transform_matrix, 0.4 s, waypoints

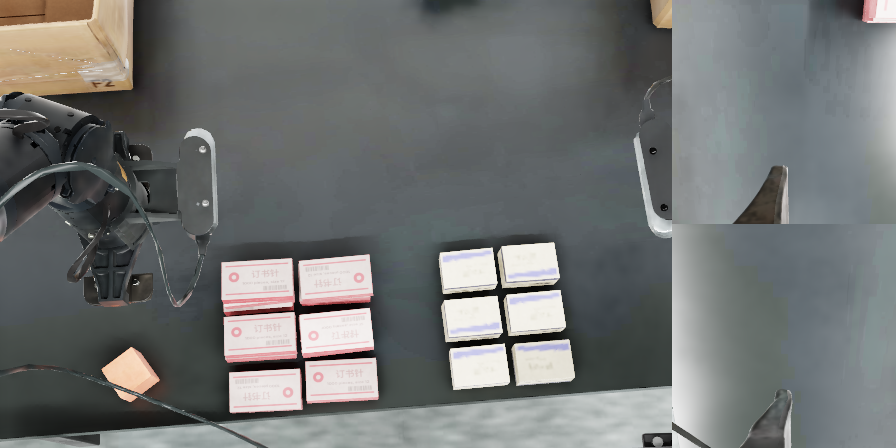R 241 -307 114, 0 0 -100, 100 3 0, 84. L 226 197 115, 0 0 -100, -100 -4 0, 85. Camera -3 -1 853, 31 3 -95, -3 -100 -4
right matrix: -0.033 0.999 0.000 0.241 0.999 0.033 -0.004 -0.307 -0.004 0.000 -1.000 0.114; gripper: 0.084
left matrix: 0.043 -0.999 -0.001 0.226 -0.999 -0.043 0.003 0.197 -0.003 0.001 -1.000 0.115; gripper: 0.085

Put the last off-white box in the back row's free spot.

done
